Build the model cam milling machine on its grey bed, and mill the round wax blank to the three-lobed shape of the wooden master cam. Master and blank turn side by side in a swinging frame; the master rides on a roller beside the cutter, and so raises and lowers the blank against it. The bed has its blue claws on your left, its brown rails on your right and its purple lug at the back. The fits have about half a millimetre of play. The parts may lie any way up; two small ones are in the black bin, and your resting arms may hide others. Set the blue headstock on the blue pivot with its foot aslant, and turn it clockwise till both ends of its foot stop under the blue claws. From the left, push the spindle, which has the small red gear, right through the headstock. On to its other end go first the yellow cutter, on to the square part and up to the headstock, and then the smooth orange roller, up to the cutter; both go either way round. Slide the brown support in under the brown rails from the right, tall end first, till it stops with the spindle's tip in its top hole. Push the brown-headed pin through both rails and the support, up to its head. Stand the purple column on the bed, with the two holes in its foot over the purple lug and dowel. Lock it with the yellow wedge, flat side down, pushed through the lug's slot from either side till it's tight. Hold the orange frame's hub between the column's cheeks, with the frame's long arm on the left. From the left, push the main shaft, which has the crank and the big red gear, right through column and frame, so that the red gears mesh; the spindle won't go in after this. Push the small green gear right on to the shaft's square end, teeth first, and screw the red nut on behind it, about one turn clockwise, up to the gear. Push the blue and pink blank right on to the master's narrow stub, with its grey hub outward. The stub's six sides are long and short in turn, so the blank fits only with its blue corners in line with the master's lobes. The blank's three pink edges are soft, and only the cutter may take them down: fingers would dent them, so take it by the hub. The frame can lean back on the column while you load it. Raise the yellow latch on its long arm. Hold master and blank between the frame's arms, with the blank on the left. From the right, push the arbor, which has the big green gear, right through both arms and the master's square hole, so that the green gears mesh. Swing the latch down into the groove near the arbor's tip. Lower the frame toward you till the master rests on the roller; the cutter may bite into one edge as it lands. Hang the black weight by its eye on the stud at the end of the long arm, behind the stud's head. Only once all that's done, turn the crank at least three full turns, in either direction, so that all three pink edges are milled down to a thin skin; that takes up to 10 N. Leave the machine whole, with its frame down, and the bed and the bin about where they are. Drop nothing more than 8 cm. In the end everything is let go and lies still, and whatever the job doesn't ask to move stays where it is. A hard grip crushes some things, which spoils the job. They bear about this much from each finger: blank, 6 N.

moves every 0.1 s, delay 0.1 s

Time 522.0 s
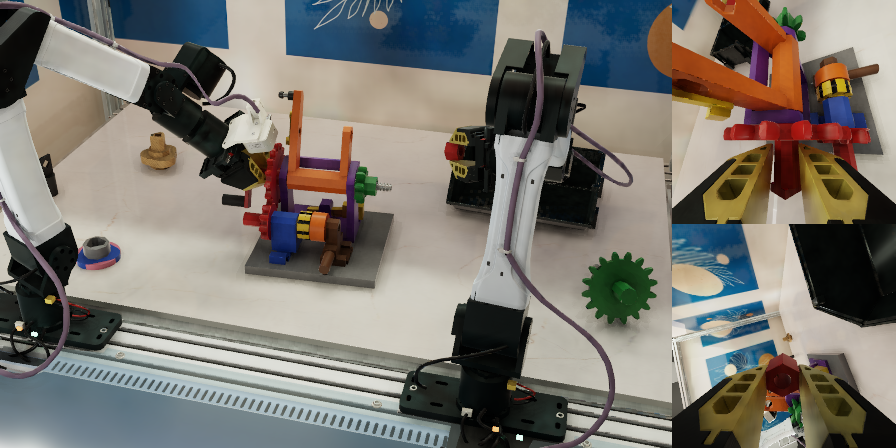C531 R541658564431522569502596472028 L472661549573566516484539410022

R466493470517482505490
R467492467516482504490
R469490466516483503490
R477486477515486501490
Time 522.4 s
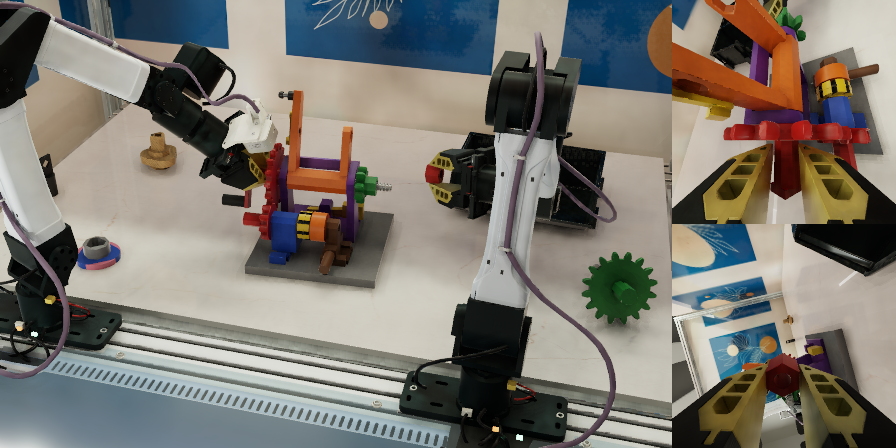C531 R533662555422514561499597477028 L472661549573566516484539410022

R480486480514487501490
R481487481513488500490
R481490478511489500490
R482490480510489500490
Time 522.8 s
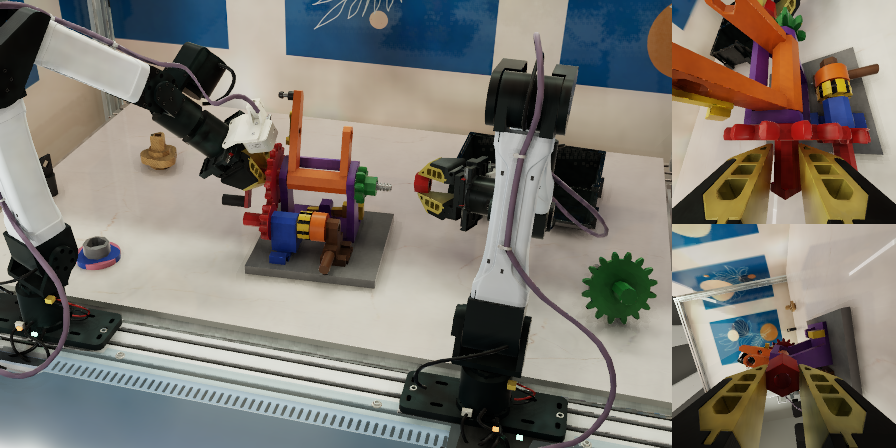C531 R528662547416508554498599483028 L472661549573566516484539410022

R485490484509491500490
R487490487509492500490
R489491489508493500490
R489491491508493499490
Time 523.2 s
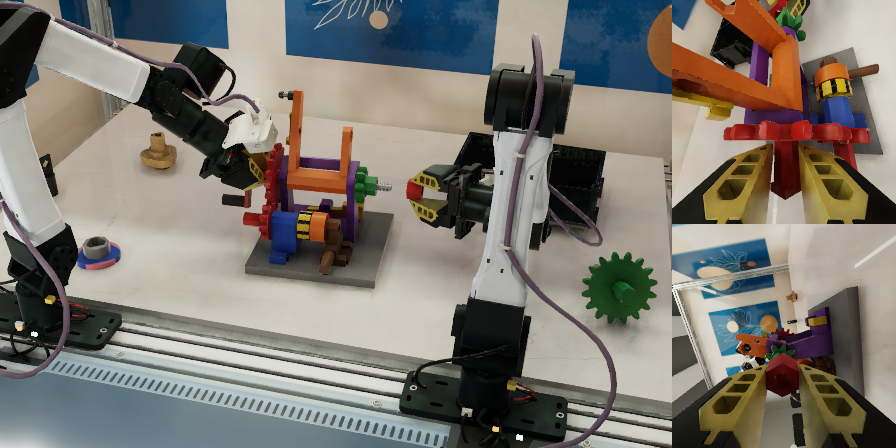C531 R525662544414505550497599485028 L472661549573566516484539410022

R488490493508494499490
R486490493508494499490
R486491494508494499490
R489491495507495499490
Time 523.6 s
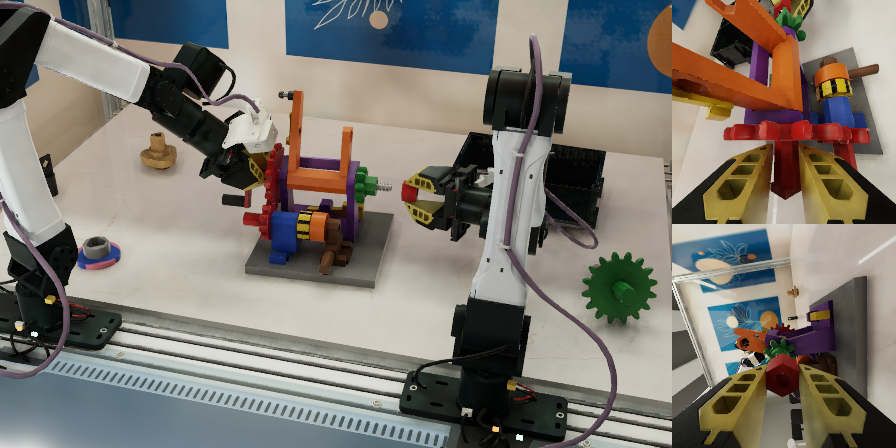C531 R522662542412504548498599488028 L472661549573566516484539410022

R493491496506496499490
R494491497506497499490
R495491497506497499490
R495491497506497499490
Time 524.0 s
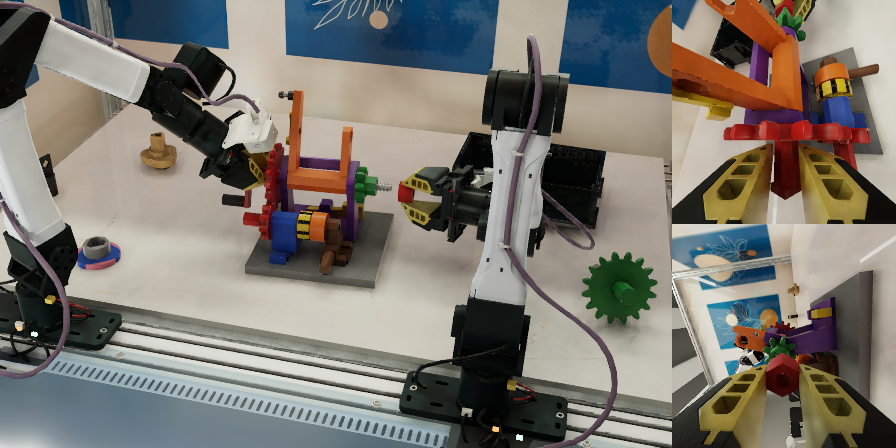C531 R522662542412503547498599489028 L472661549573566516484539410022

R495492497505497499490
R495493497504497499490
R497495498503498499490
R499495499
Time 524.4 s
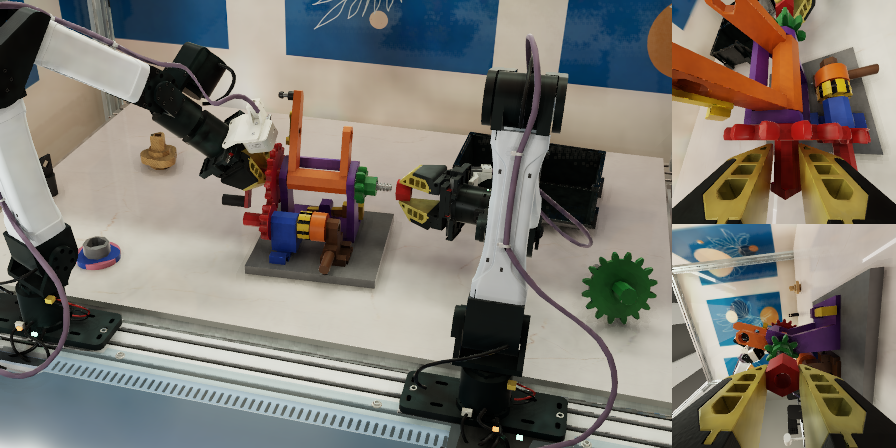C531 R521661541411503545498600491028 L472661549573566516484539410022

R500495500
R500496500
R500496501
R500496501
R500496501
R500497501
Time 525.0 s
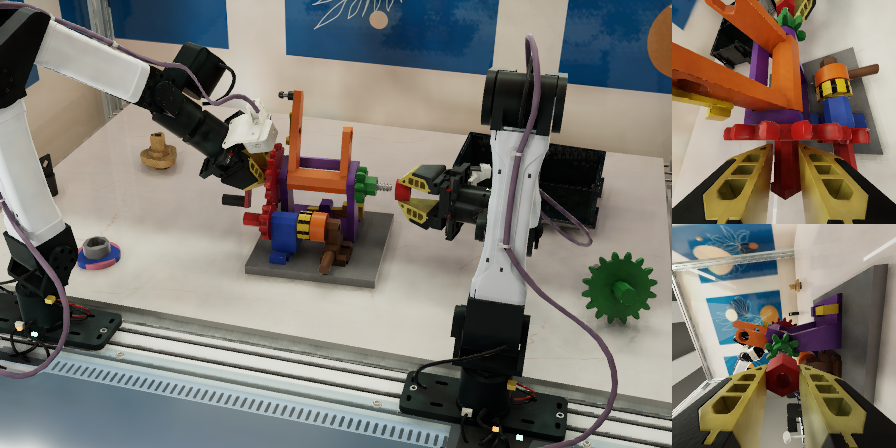C531 R520660541411502545499600492028 L472661549573566516484539410022

hold
hold
hold
R499501501500499501490
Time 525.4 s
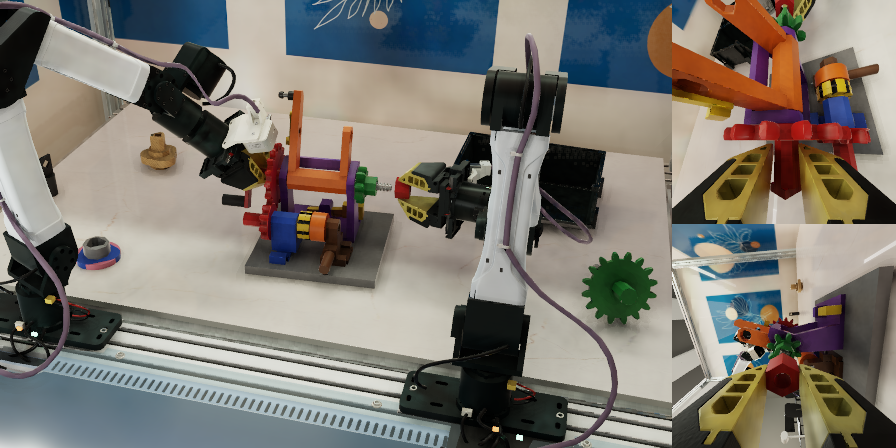C531 R520660541411502545499600493028 L472661549573566516484539410022

R497501501
R496501501
R497503501
R499504502
R500505502497500501490
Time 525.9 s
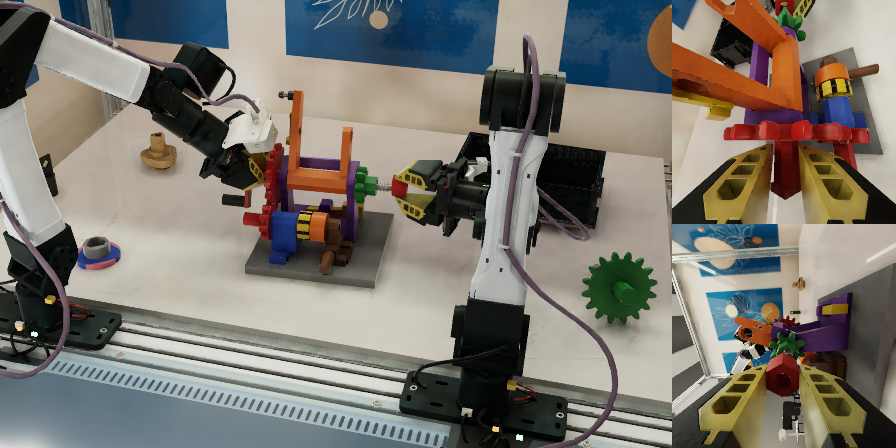C531 R519659541410501543499600496028 L472661549573566516484539410022

R500505502497500501490
R500505502497500501490
R500505502497500501490
R501505502497500501490
R501505502497500501490
R501505502
R500503501
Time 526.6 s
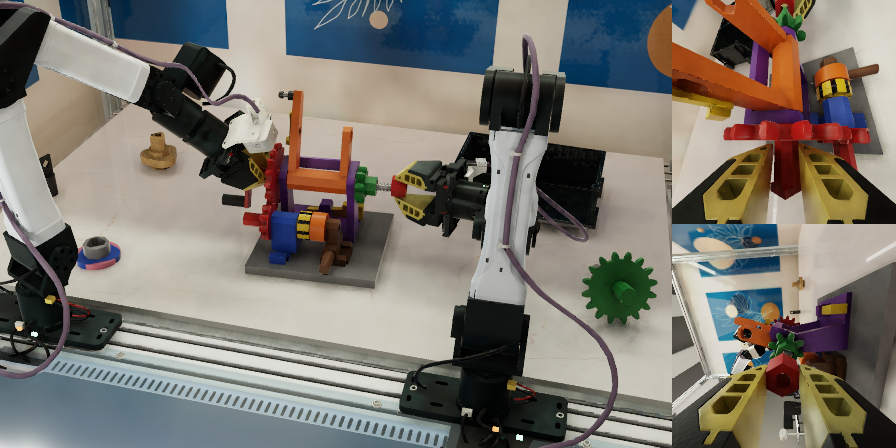C531 R519659541410501543499600495028 L472661549573566516484539410022

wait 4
R499501501
hold
R498501501
hold
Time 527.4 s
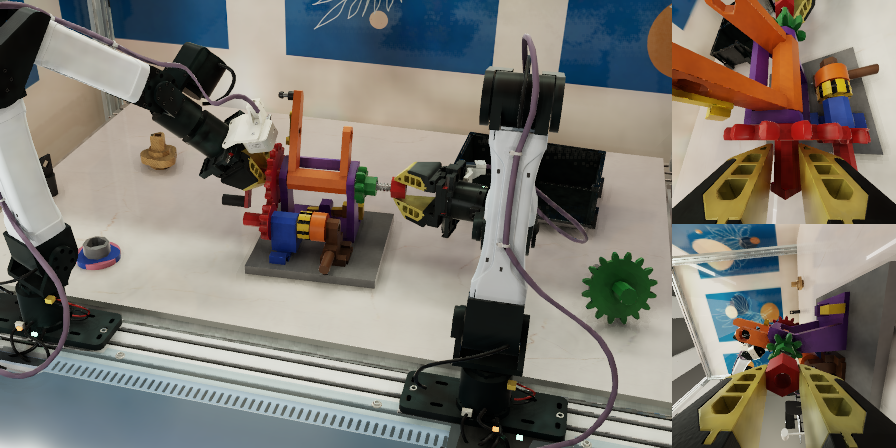C531 R519660541410502543499600493028 L472661549573566516484539410022

R499500501
R499500501
hold
R499500501
R498500501
R497500502
R495500502
R493500502
R492500502
